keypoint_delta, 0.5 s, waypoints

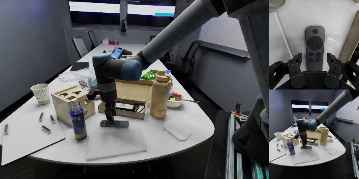R -92 401 512, 11 99 0, -1 0 100, 56. Camera 446, 1 43 90, 100 -3 0

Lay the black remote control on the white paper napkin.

R503525501501501500501501500
